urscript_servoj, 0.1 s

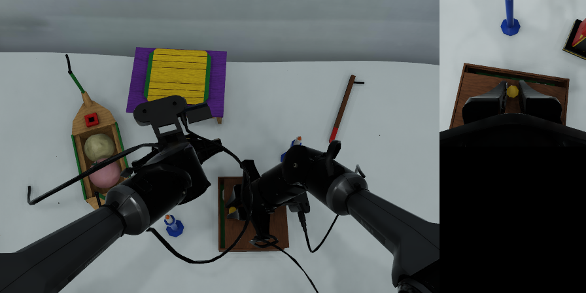R joints 26 126 -77 41 44 78, 313 -2 63, -12 49 -87, 98 22 -1, 15. L joints -38 115 -76 36 44 -80, 399 107 152, 47 15 -87, -33 95 -1, 24. Camera 163 18 791, 36 2 -93, 6 -100 0
servoj([0.4475, 2.2006, -1.3487, 0.7238, 0.7743, 1.3539]) # right
rq_move(218) # right
servoj([-0.6586, 2.0141, -1.3288, 0.6304, 0.7744, -1.3999]) # left
rq_move(193) # left

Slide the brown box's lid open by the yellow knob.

servoj([0.3665, 2.1507, -1.2652, 0.7306, 0.7960, 1.2667]) # right
rq_move(255) # right
rq_move(190) # left
